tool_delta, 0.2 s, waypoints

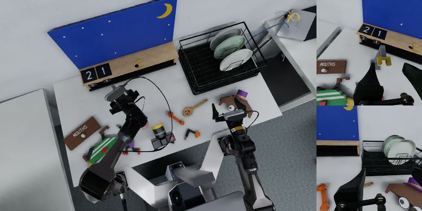R 313 902 271, -22 25 94, 97 -6 24, 102. L -178 852 290, -44 67 60, 79 -3 62, 64. Camera 1080, 0 96 28, 100 0 0

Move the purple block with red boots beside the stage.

R500500500 L489503506502502503501
